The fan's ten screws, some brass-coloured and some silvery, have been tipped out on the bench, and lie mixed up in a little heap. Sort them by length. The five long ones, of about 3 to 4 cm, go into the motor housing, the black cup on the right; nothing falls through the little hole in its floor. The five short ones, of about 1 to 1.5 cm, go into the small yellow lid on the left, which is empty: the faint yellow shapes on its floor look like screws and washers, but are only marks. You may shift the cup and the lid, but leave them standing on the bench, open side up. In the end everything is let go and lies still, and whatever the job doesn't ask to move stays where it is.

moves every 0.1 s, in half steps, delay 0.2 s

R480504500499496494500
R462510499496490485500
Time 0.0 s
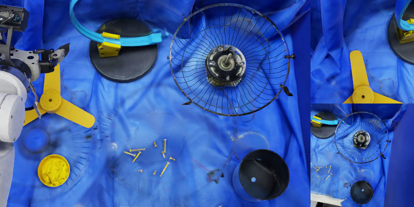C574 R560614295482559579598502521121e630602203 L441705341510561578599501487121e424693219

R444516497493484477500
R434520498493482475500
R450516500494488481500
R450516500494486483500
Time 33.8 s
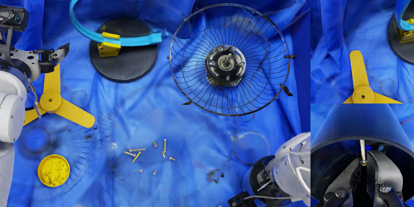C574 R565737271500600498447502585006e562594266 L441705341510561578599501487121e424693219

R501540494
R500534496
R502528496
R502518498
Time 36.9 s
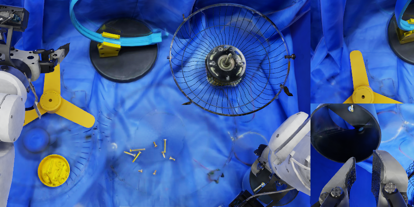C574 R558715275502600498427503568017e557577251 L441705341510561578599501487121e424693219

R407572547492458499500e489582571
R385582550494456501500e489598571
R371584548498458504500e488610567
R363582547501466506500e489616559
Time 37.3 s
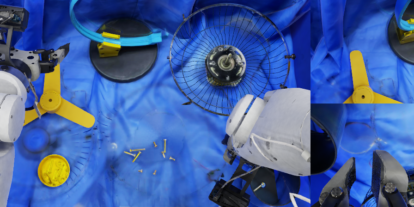C574 R547724283505600494414507551017e556586260 L441705341510561578599501487121e424693219

R370576540501474506500e488618547
R383568534503482508500e490612533
R406556529503490506500e491596521
R433542520501496504500e493574511
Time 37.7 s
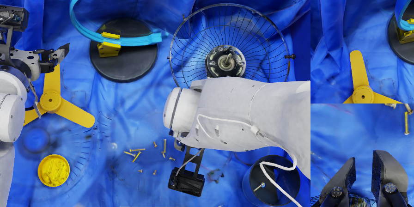C574 R520741295505600497403505525017e554610272 L441705341510561578599501487121e424693219

R460526511e495546505
R484512502e500518502
R494502497
hold
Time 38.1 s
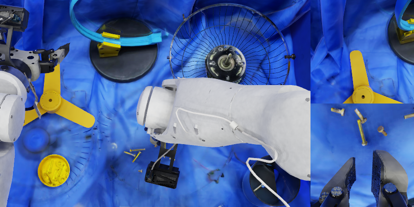C574 R509748299502600499403502523017e553624275 L441705341510561578599501487121e424693219

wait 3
R500508496500494500500
R501516494502486500500
R503526492500486500500
R503530492498486500500
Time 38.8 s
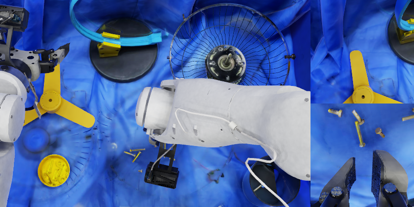C574 R508749299502600499402502520017e552625275 L441705341510561578599501487121e424693219

R502526496500492500500e480510498
R502520498e480506496
R502512500
R502508502
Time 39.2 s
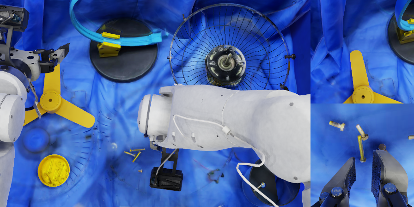C574 R508754298502600499401502512017e550627275 L441705341510561578599501487121e424693219

R500506500500500500484
R500502500500500500484
R500502500500500500493
hold
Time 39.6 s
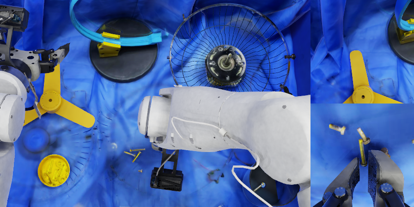C574 R508755298502600499401502512007e549628274 L441705341510561578599501487121e424693219

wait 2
R500484500
R500468500
R500438504
R499420506
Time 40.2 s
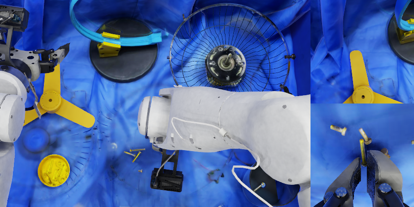C574 R508754297502600499401502512006e549626274 L441705341510561578599501487121e424693219

R503396504502516500496
R512384500502532500496
R525378495502536502496
R533380490502534502496
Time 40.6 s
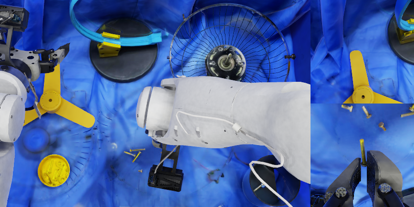C574 R509738297503600498402503520006e553613273 L441705341510561578599501487121e424693219

R523428495502520500496e518432472
R506472503e494468483
R504496500
hold
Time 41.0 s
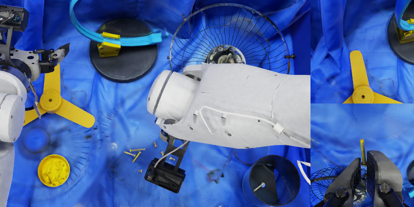C574 R514720295501600498408502539006e560599269 L441705341510561578599501487121e424693219

hold
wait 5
R507502495498502500496e500498498
R527510477494510499496e501490494
R558518457490522499496e501478488
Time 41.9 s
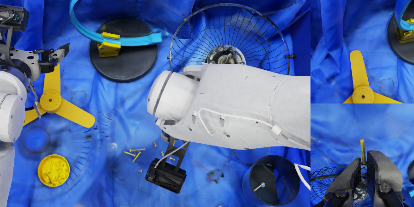C574 R514720295502600498408502539006e559597268 L441705341510561578599501487121e424693219

R588522442486534498496e502468482
R610518439488546497496e503460476
R624510441493558495496e504456470
R632502446497564494496e504456468
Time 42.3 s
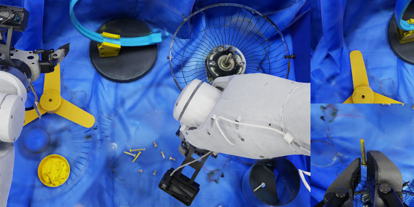C574 R526723285499600490417505556006e560593265 L441705341510561578599501487121e424693219

R633492452503568492496e504456466
R626484459509568491496e504460466
R611480467511560491496e504466470
R588482477509546493496e503474476
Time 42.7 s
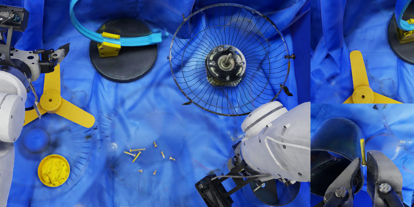C574 R551724275497600491452506588005e561585259 L441705341510561578599501487121e424693219

R552488486507528495496e502486486
R521494493502512496496e501494494
R504498497
hold
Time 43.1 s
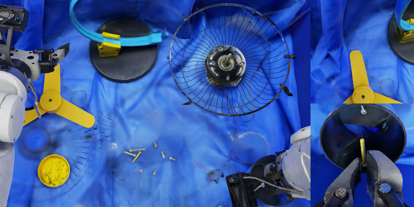C574 R565721271499600498479502598005e561580255 L441705341510561578599501487121e424693219

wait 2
R500524500
R500548502
R499570496
R499576494
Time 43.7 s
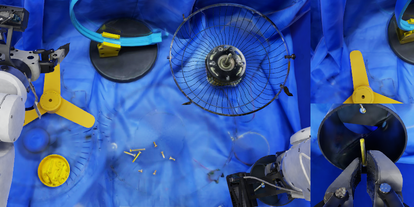C574 R566723271500600499479501598005e561582257 L441705341510561578599501487121e424693219

R499566492
R501558494
R500556496
R503550494
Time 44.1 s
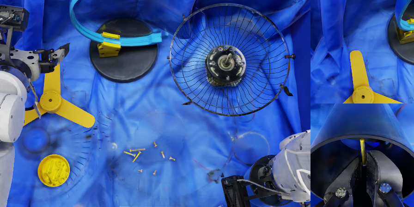C574 R565736271500600498479502598005e561594266 L441705341510561578599501487121e424693219

R503542494
R502534496
R502528496
R502520498
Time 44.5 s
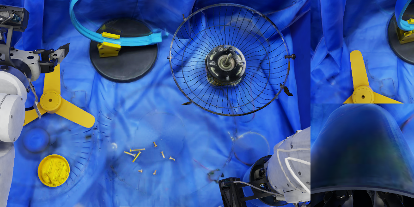C574 R565745271500600498479502598005e561602270 L441705341510561578599501487121e424693219

R502512498
R502506498500500500514
R502504498500500500506
hold
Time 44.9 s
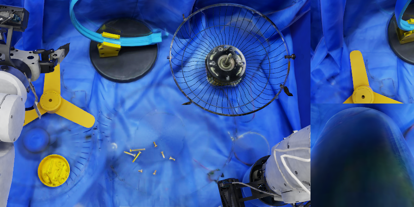C574 R565748271500600498479502598006e561605272 L441705341510561578599501487121e424693219

hold
hold
hold
hold
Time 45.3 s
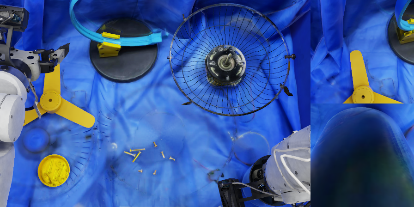C574 R565748271500600498479502598011e561605272 L441705341510561578599501487121e424693219

R500492500
R500484500
R500468500
R498458500
R496434503500500500506
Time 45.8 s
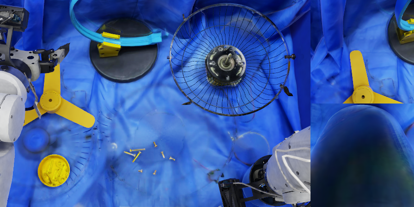C574 R566746270500600498480502598011e561603271 L441705341510561578599501487121e424693219

R493414505500500500506
R480402512504514502500
R472402513504526500500
R466404516502528500500
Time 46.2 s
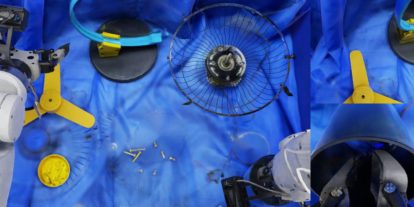C574 R565733270500600497482503598016e561591264 L441705341510561578599501487121e424693219

R462404517502526500500
R476440515504514500500
R491478509
hold
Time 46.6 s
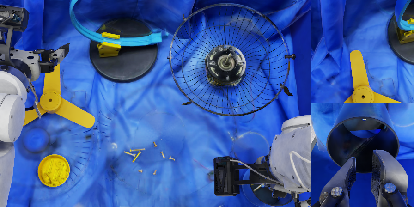C574 R559717271500600496500504600016e561577252 L441705341510561578599501487121e424693219

hold
hold
R495502505e498504504
R487514523502496496500e494514517
R472528545503490492500e488532535
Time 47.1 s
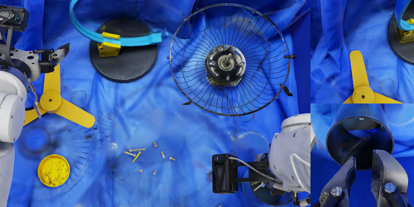C574 R558714273499600498501502600016e561575250 L441705341510561578599501487121e424693219

R450542558503486492500e480550550
R425556567505484495500e475564557
R401566568506486497500e470580563
R375574561504488499500e466594562
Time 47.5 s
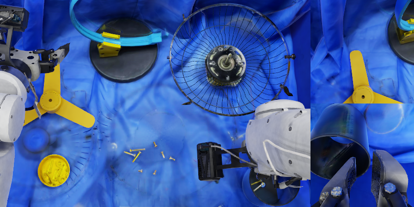C574 R552719283505600501494499600016e558582257 L441705341510561578599501487121e424693219

R357576547502492502500e465606558
R345574529501498506500e466612548
R343570513499504508500e465614538
R349564495495510509500e466612528
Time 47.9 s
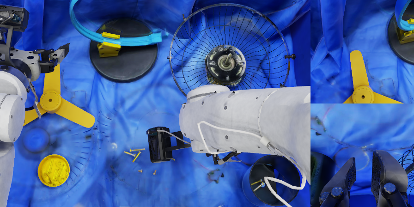C574 R528733296507600506488495599016e552600268 L441705341510561578599501487121e424693219

R365554483493514511500e470606516
R390544476491516509500e475592507
R413536473489516507500e478580501
R436528476489514505500e484560498
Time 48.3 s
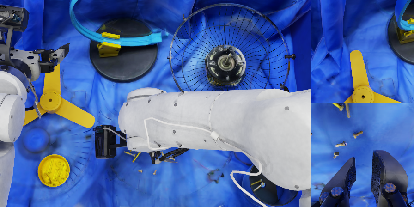C574 R500744296502600504495496600016e546620273 L441705341510561578599501487121e424693219

R464518483494510503500e490538499
R485508492e496516500
R496502498
hold
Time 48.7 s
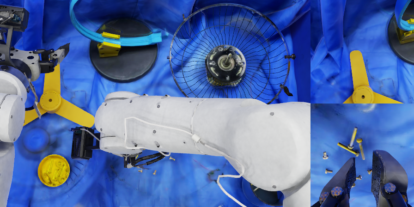C574 R490748292499600499504501600016e543631273 L441705341510561578599501487121e424693219

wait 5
R498508498498504500500
R498512498500508500500
R498514498500510500500
R500510498
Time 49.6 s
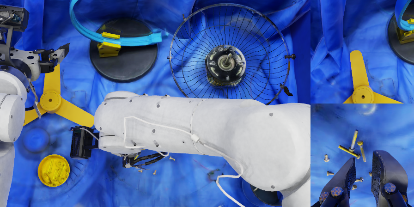C574 R489749292499600498506502600016e542632273 L441705341510561578599501487121e424693219

R500510500500504500500
R500514502500506500500e488502497
R500516500500508500500e487502494
R504514502
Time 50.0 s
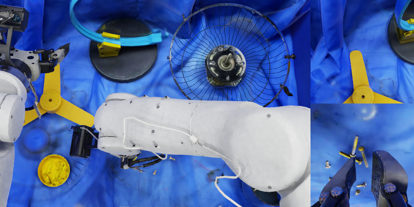C574 R489751292499600498511503599016e542634273 L441705341510561578599501487121e424693219

R504514502
R502516502
R500510502
R500508500
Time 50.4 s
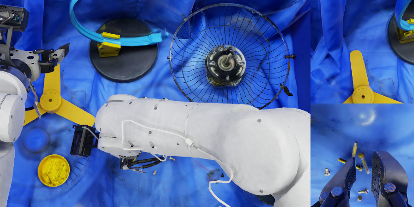C574 R489754292499600498514502599016e540635272 L441705341510561578599501487121e424693219

R502508500
R502510500
R502508502
R500500500
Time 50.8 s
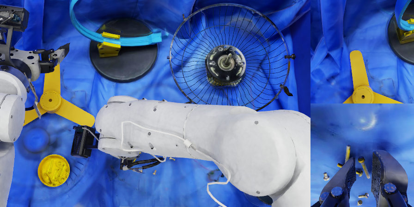C574 R489755292499600498514503599017e540636272 L441705341510561578599501487121e424693219

R500500500
R500498500
R502496500
hold
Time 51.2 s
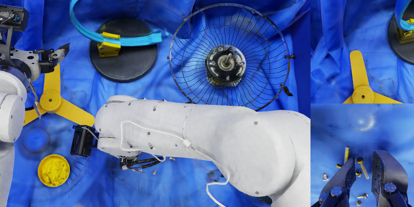C574 R488755292499600498514502599017e540637272 L441705341510561578599501487121e424693219

hold
hold
hold
hold
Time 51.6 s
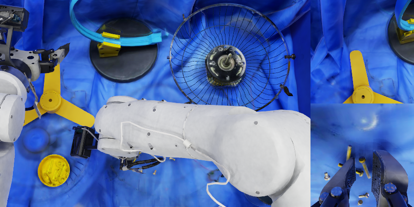C574 R489755291499600498513503599017e540636272 L441705341510561578599501487121e424693219

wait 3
R500502500
R500506500
R500504500500500500483
R500504498500500500483
R500504498500500500493
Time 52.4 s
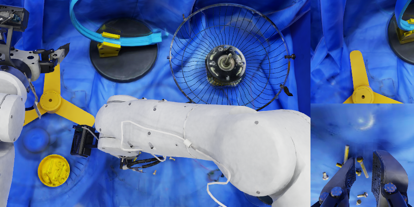C574 R489755292499600498514502599013e540636272 L441705341510561578599501487121e424693219

R500504498498500500495
R500504496498500500495
R500504496500500500495
R500488496
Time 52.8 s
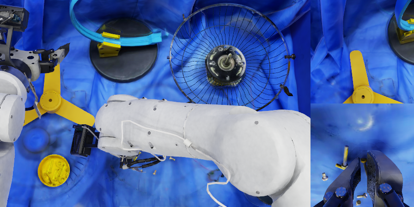C574 R488755292498600498514502599006e540636272 L441705341510561578599501487121e424693219

R500470496
R500442502
R501422504
R506400503
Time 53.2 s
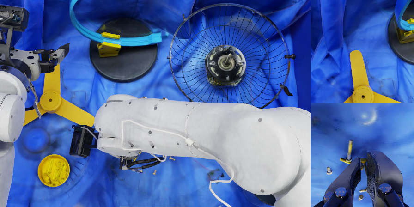C574 R488751291498600497514503599006e541632272 L441705341510561578599501487121e424693219

R512386500
R527382497
R539384495
R527432497
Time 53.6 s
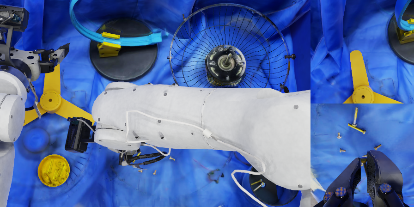C574 R490734291499600497514503599006e545620273 L441705341510561578599501487121e424693219

R508476501
hold
hold
hold
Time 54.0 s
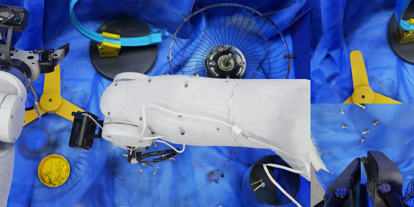C574 R494720290498600498514502599006e553608271 L441705341510561578599501487121e424693219

hold
R510504501500498498495e500496498
R540514501503496494495e503484494
R583526498505496491495e507466489
R626530492503496488495e514452482
R663526486502498486495e519440476
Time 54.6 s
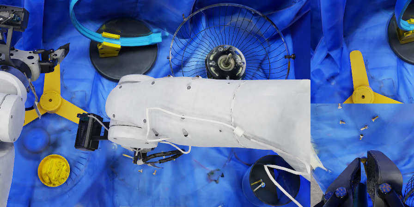C574 R499722290500600499512501599006e553605271 L441705341510561578599501487121e424693219

R688516477500504486495e520434468
R696504462498512488495e521432464
R690490447497518490495e521434460
R667478436497522494495e519440458
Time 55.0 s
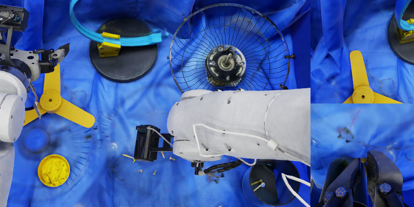C574 R531726286507600499513500599006e556594266 L441705341510561578599501487121e424693219

R633474436496522498495e517450462
R595474445496520500496e514462467
R555482463498514502500e509476479
R522492485e503490490
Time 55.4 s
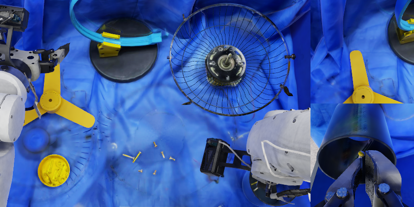C574 R560723274509600496527502596002e560584258 L441705341510561578599501487121e424693219

R506498497
hold
hold
hold
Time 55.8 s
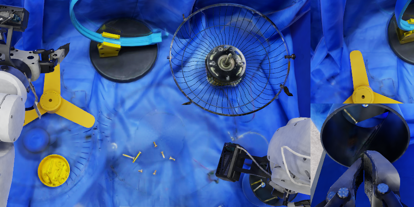C574 R565721270508600495531502595000e561581256 L441705341510561578599501487121e424693219

hold
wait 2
R481500506500492500500
R465500510500484502500
R444502515498474502500
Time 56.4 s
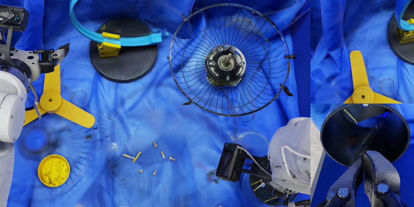C574 R565721270508600495531502595000e560581256 L441705341510561578599501487121e424693219

R434502516498470502500
R448502512498478502500
R450502510498478502500
R440504515498472504500e493512509
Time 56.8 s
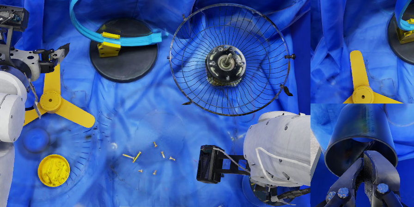C574 R554721274507600495515503599000e556582256 L441705341510561578599501487121e424693219

R446504511500476504500e503512510
R444508511500478504514
R434510512498472502506
R444510509498476502500
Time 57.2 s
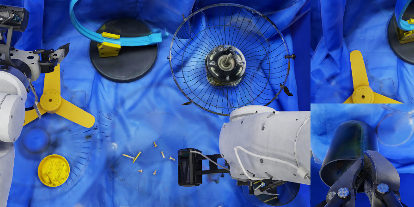C574 R544721277506600496498504600001e554583257 L441705341510561578599501487121e424693219

R446516509500476502500e499526522
R440524513498472504500e502536529
R445520507497478506505
R448526510498478504507
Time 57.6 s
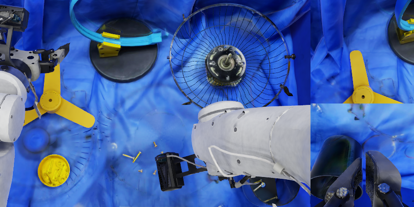C574 R533723280506600497479504598003e551587260 L441705341510561578599501487121e424693219

R442534511498472502507
R451530506500478502500e501542526
R451532504500476502508e508548529
R442538509498472504507
